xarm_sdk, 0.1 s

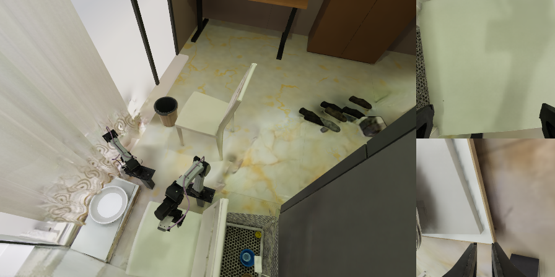R -16 -417 115, 45 -1 -89, -87 24 -44, 12. L 279 195 641, 46 0 -89, -1 -100 -1, 90. Camera 376 445 1812, -49 -17 -85, -32 95 0
right.set_servo_cartesian([-15.6, -416.9, 115.0, -154.0, 5.6, -102.6])
right.set_gripper_position(113)
left.set_servo_cartesian([278.6, 195.2, 641.3, -179.5, -27.4, -0.7])
left.set_gripper_position(849)

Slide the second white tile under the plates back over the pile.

right.set_servo_cartesian([-13.1, -420.1, 73.5, -149.6, 0.4, -100.1])
right.set_gripper_position(123)
left.set_servo_cartesian([278.5, 195.2, 641.4, -179.5, -27.5, -0.7])
left.set_gripper_position(850)
